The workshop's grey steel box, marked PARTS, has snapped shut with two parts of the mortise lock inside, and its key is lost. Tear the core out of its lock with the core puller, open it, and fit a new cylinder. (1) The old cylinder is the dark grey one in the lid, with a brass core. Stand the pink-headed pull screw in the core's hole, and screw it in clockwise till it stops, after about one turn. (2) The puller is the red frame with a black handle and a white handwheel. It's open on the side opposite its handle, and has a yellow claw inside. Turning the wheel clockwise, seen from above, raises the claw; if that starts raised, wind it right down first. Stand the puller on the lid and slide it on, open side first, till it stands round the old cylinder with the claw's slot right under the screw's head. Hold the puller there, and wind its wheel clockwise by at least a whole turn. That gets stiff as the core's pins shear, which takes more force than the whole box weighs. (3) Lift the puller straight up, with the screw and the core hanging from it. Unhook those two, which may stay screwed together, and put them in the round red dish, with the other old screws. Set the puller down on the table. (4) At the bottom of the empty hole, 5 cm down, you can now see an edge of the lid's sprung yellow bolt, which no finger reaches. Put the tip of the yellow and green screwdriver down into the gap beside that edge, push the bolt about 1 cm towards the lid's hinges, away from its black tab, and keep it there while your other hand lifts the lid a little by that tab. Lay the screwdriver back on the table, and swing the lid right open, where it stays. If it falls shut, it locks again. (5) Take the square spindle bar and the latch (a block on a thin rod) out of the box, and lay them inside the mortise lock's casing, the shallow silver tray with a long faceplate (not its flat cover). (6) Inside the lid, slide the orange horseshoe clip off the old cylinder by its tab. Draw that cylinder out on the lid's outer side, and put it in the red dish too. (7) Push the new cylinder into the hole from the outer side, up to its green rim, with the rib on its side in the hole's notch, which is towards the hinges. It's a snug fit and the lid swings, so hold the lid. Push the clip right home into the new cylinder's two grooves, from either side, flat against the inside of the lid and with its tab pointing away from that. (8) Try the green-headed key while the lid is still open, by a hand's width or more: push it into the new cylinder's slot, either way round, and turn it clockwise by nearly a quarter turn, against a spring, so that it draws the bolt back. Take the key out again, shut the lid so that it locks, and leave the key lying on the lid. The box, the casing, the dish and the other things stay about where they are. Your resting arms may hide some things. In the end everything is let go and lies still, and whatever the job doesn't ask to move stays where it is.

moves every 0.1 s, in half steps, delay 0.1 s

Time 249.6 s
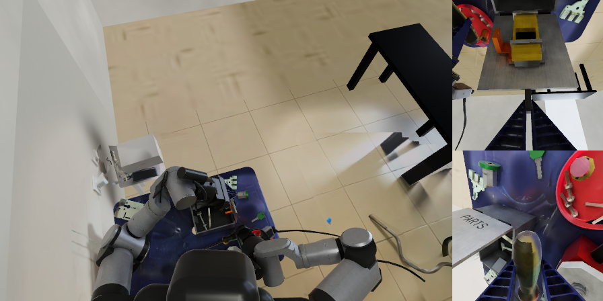C563 R512792304478585548535553422032e593704275 L513753334558580516474499596008e425729283

R450518497484510495490e442538529 L534506508
R444524495482512493490e428544532 L538508510
R436520495482510495490 L536508508
R466512500490506496490 L522506505e501488510
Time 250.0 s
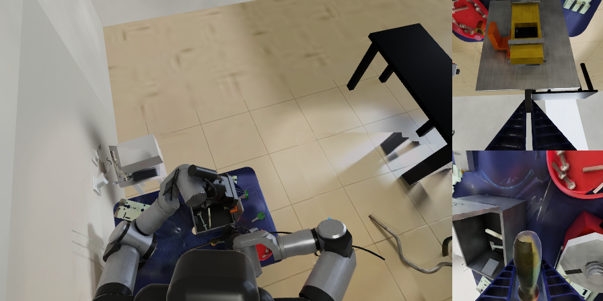C563 R501797301485592537530540413032e580712283 L519754336558580516473500596008e430727285

R472508503492506496490 L510504502e490488507
R472512497490506496490
R466508500492504498490
R476508501492504498490
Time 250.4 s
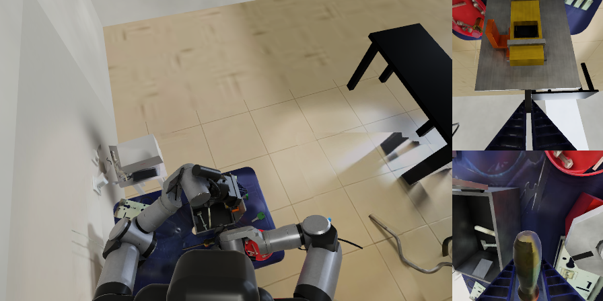C563 R495800300490595531528532410032e570715286 L521754336558580516474499596008e430725287

R480506501494504498490e478514501
R484504503496504498490e482514499 Le486492503
R484504497 Le486492505
R486504499496502500490
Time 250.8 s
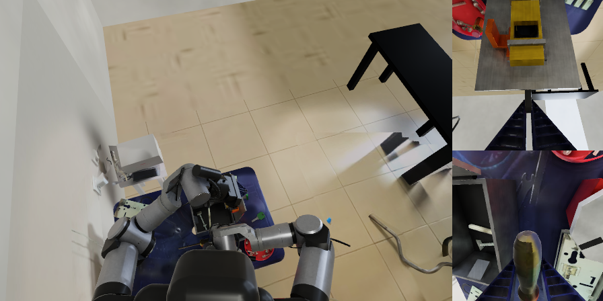C563 R492801300492596527526528408032e565717287 L522754336558580516474500596008e430724287

R488504499
R488502501496502500490
R488500499
R492498504
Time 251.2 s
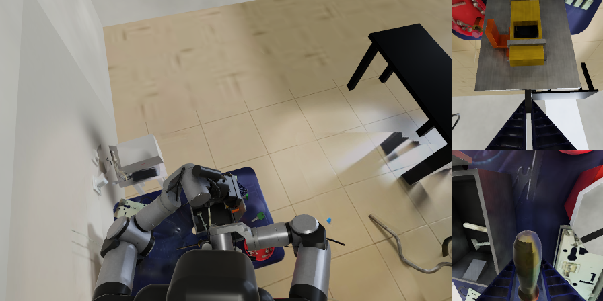C563 R490803299493597524525525407032e563718287 L522754336558580516474499596008e429724288

R496498502
hold
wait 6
R500522500 L498502498500500498515
R500546500 L498502498500500498515
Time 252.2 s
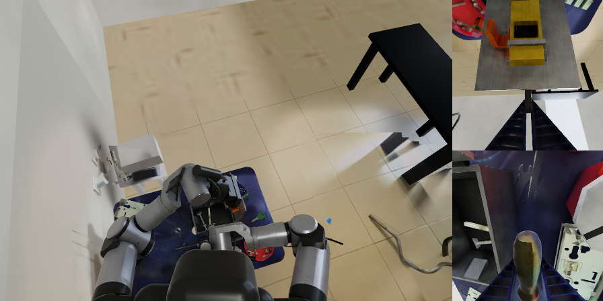C563 R489803300493597525525526407032e562719287 L522754336558580516474500596009e429724288

R506556496 L486486497500500500512
R506550496 L472470499
R504538498 L458454494502500502500
R504530498 L451450486504502502500
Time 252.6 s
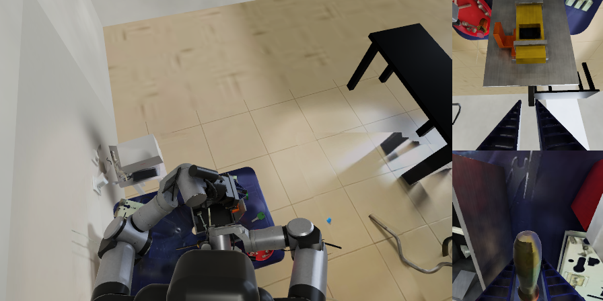C563 R489812300493597524525526407032e561722285 L519751334558580515475500597021e426723288

R504518498 L464464492
R504516498e501516488 L463468488504502502500
R502516498e499516488 L449464479502504504500
R502518498 L443456481506506504500
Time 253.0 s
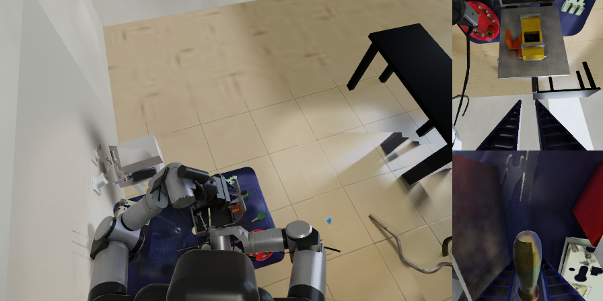C563 R489815300493597524525525407032e560724284 L511743330557581515477498597021e420721288

R502510500 L445470483508512506500
R504506498 L447484483508518508500
R504504496 L458510492509524510500
R504504496 L472530501509530512500e476480501
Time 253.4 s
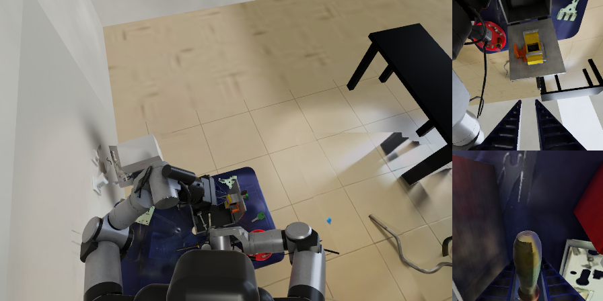C563 R489817300493597524525525407032e560726283 L501738326555583512490492599021e414718288

R504504498 L476546503507532514500e482480503
R502504498 L478546507509532514500
R502502498 L480546505509534512500
R504502498 L480546505509534512500
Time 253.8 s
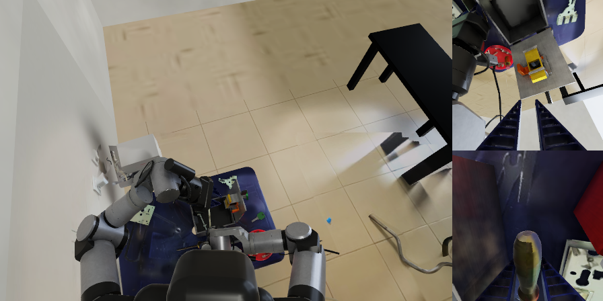C563 R489817300493597524525525407032e560726283 L497746325549587505516485598021e411715289

R502502498 L480548503509532514500
R502502498 L480546501509532514500
R504502498 L480546503509534512500e502484508
R502502498 L480546505509534512500e503482510
